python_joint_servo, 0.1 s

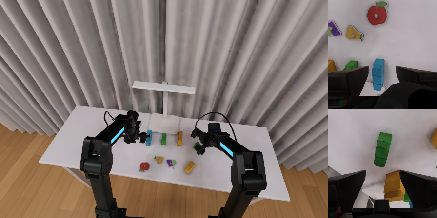R joints 4 107 64 -25 -9 -45, 406 -188 110, 36 20 -91, -75 64 -16, 58. L joints -6 109 78 -51 9 -3, 376 187 141, 11 -19 -98, 6 98 -18, 48. Camera -80 12 983, 65 4 -76, 7 -100 1
right.servo_j([0.068, 1.868, 1.120, -0.434, -0.155, -0.783])
right.gripper.move(0.058)
left.servo_j([-0.108, 1.907, 1.365, -0.885, 0.161, -0.061])
left.gripper.move(0.048)

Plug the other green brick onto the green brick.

right.servo_j([0.049, 2.022, 1.273, -0.538, -0.186, -0.625])
right.gripper.move(0.057)
left.servo_j([-0.111, 1.578, 1.022, -0.696, 0.085, -0.111])
